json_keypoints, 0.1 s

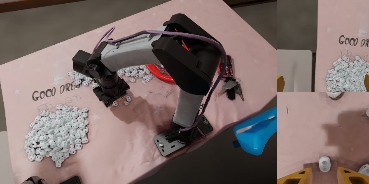R 209 -68 25, -2 -1 -100, 18 -98 0, 27. L 282 272 305, 49 0 -87, 0 -100 0, 94. Camera -120 0 699, 42 -21 -88, -44 -90 0
{"right": {"points": [211.8, -67.2, 145.4, 205.2, -44.7, 25.4, 213.8, -91.0, 25.5]}, "left": {"points": [222.6, 272.2, 409.6, 281.5, 214.4, 305.3, 281.6, 328.8, 304.8]}}

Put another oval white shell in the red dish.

{"right": {"points": [209.7, -66.0, 133.5, 204.0, -44.1, 13.4, 212.7, -89.5, 13.6]}, "left": {"points": [222.5, 272.2, 409.7, 281.4, 214.4, 305.4, 281.5, 328.8, 304.8]}}
